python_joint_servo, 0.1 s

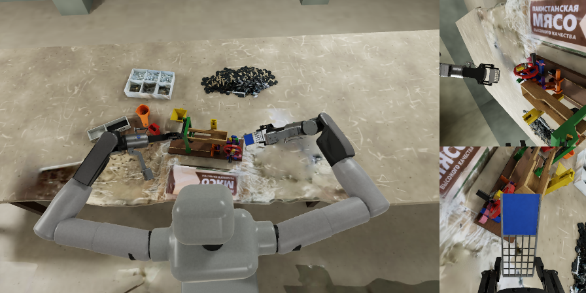R joints 124 73 -126 -94 39 -15 58, 462 -229 154, 29 65 -70, 83 19 52, 49. L joints -103 77 94 -107 20 -50 -11, 417 121 258, 31 -87 -39, 26 47 -84, 13. Camera -122 -22 1145, 48 -1 -88, -5 -100 -1
right.servo_j([2.172, 1.272, -2.200, -1.632, 0.684, -0.267, 1.014])
right.gripper.move(0.049)
left.servo_j([-1.800, 1.337, 1.645, -1.859, 0.353, -0.874, -0.183])
left.gripper.move(0.013)

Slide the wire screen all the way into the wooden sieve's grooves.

right.servo_j([2.181, 1.316, -2.181, -1.807, 0.836, -0.029, 0.864])
right.gripper.move(0.006)
left.servo_j([-1.748, 1.303, 1.594, -1.891, 0.345, -0.828, -0.214])
left.gripper.move(0.012)
